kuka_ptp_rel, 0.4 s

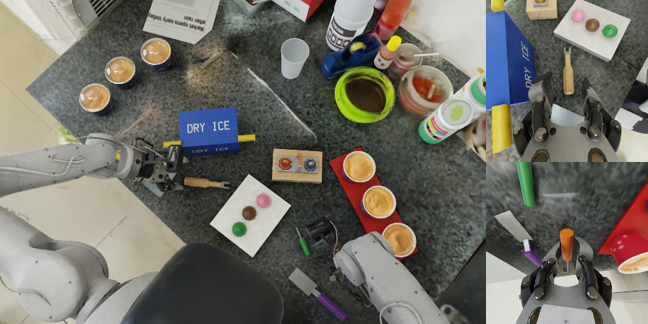R joints 36 -50 -50 -112 4 -3 56, 357 -211 52, 3 -2 -100, 92 -40 3, 20. L joints -26 3 59 -114 43 -26 9, 313 254 61, 39 -72 -57, -88 -47 0, 49. Camera 182 -13 1174, 22 15 -97, 56 -83 0

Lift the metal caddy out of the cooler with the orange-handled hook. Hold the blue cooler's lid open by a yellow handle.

R: PTP_REL {A1 -5.92, A2 -2.96, A3 0.81, A4 3.88, A5 -1.82, A6 -0.06, A7 1.55}
R: GRIP(0.0)
L: PTP_REL {A1 -0.07, A2 -0.11, A3 0.03, A4 0.09, A5 -0.01, A6 0.06, A7 0.12}
L: GRIP(50.0)
